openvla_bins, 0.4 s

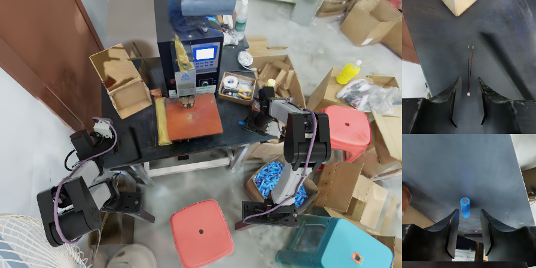R 207 -42 984, -12 30 95, -40 86 -32, 35. L -370 33 928, 14 -48 87, 99 14 -8, 25. Camera 861, 1 -46 -89

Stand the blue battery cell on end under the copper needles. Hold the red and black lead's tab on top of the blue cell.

128 130 130 127 127 127 99 128 133 136 127 129 128 72
